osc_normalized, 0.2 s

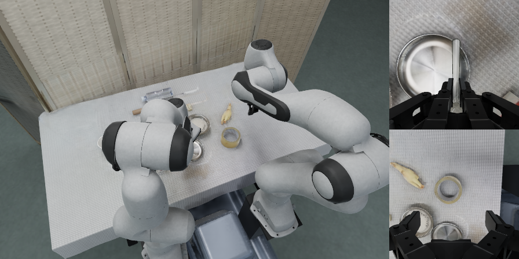R 337 -253 320, 3 -2 -100, -100 2 -4, 85. L 364 21 90, -5 -7 -100, -62 79 -2, 8. Camera -266 218 1222, 52 -21 -83, -37 -93 0

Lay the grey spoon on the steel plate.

[0.000, 0.000, 0.000, 0.000, 0.000, 0.000, -1.00, 0.027, -0.167, -0.066, -0.017, 0.016, -0.003, 0.99]
